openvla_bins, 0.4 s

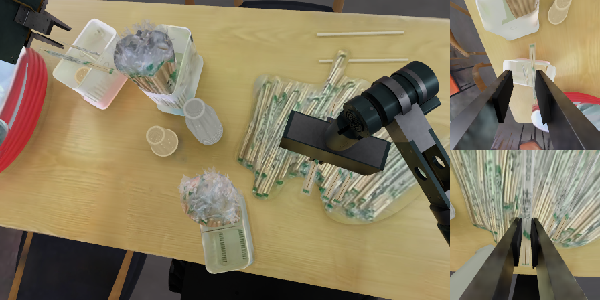R 174 11 695, 7 17 98, 94 32 -13, 10. L -295 -204 659, 33 9 94, -39 92 5, 26. Camera 788, -15 -24 -96

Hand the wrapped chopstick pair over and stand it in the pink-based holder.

89 116 91 155 98 69 15 172 140 82 59 134 69 108
